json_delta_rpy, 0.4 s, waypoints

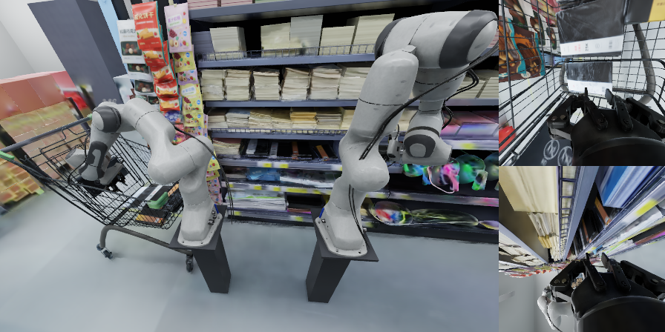R 322 -434 165, 62 70 -35, -23 -26 -94, 35. L 250 934 -64, 29 -16 -94, -93 20 -32, 46. Camera -526 -7 689, 80 11 -58, 10 -99 -6

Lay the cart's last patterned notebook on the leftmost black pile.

{"right": {"position": {"x": 0.1, "y": -0.2, "z": 0.1}}, "left": {"position": {"x": -15.9, "y": 10.9, "z": -42.2}, "rotation": {"roll": 1.1, "pitch": 0.7, "yaw": -0.7}, "grip": 0.48}}
